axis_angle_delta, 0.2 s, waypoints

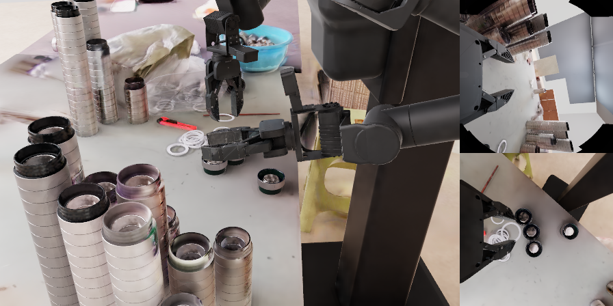R 220 -194 110, -5 16 -99, 85 53 4, 57. L 267 161 230, 98 -9 -17, -12 -97 -21, 76. Camera 255 939 695, -4 -85 -53, -100 4 1

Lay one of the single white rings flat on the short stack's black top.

right position: 2.6 7.3 3.9; rotation: 0.68 0.21 -0.70 11.1; gripper: 4.6
left position: -0.2 -3.3 -2.5; rotation: 0.91 -0.40 -0.07 8.6; gripper: 7.6
